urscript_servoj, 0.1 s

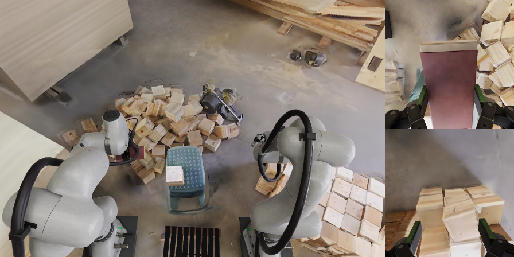R joints -6 16 -7 -152 -8 172 -60, 421 -486 -5, 5 -7 -100, 83 -54 8, 90. L joints 20 -26 -36 -159 -22 135 -92, 356 298 163, 0 0 -100, 99 11 0, 71. Camera -180 -15 1244, 54 -1 -84, 0 -100 2
servoj([-0.1018, 0.2848, -0.1280, -2.6501, -0.1417, 2.9996, -1.0389]) # right
rq_move(1) # right
servoj([0.3410, -0.4595, -0.6278, -2.7729, -0.3777, 2.3531, -1.6068]) # left
rq_move(54) # left

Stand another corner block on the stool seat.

servoj([-0.1997, 0.3595, -0.0725, -2.5875, -0.1156, 3.0241, -1.1378]) # right
rq_move(0) # right
rq_move(168) # left
